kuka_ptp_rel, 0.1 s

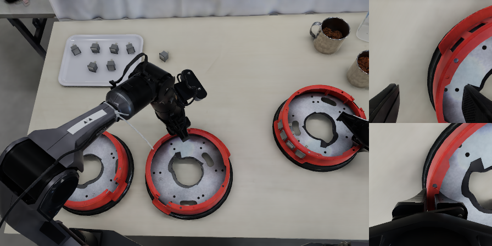R joints -16 103 -53 0 45 23, 282 -377 56, -3 -1 -100, 62 78 -3, 9. L joints -33 105 -75 -2 58 27, 312 90 125, 10 -9 -99, -86 -52 -4, 58. Camera 0 1 853, 38 8 -92, 6 -100 -7

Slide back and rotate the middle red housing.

R: GRIP(0.0)
L: PTP_REL {A1 0.26, A2 0.11, A3 0.29, A4 -0.25, A5 -0.26, A6 0.46}
L: GRIP(57.9)
